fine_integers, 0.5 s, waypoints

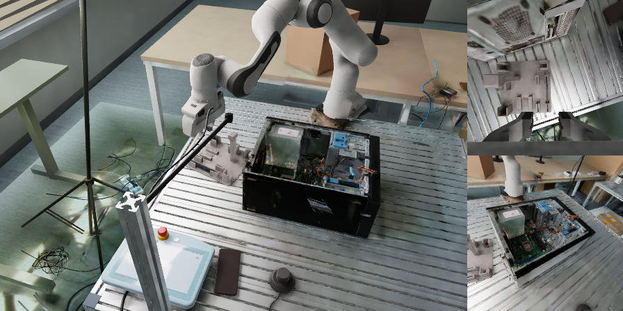R 730 -17 206, 1 -2 -100, 94 34 0, 31. Camera 1258 901 988, -44 -62 -65, -82 58 0
72960,-1745,20582,17975,25526,-148,3096

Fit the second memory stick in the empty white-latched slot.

74517,-3034,4231,17624,26054,90,3309
